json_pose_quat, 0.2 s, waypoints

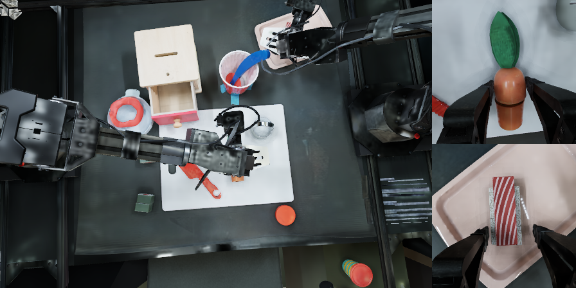R 240 -223 26, 47 -23 -85, -36 -93 5, 53. L -84 -48 24, 8 -9 -99, 3 -100 9, 38. Camera -119 9 706, 13 -1 -99, -7 -100 0
{"right": {"position": [0.240, -0.223, 0.026], "rotation": [0.075, 0.947, -0.170, 0.264], "gripper": 0.053}, "left": {"position": [-0.084, -0.048, 0.024], "rotation": [0.044, 0.998, 0.019, 0.041], "gripper": 0.038}}

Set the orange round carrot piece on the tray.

{"right": {"position": [0.237, -0.211, 0.075], "rotation": [0.036, 0.943, -0.213, 0.253], "gripper": 0.054}, "left": {"rotation": [0.043, 0.998, 0.019, 0.041], "gripper": 0.000}}
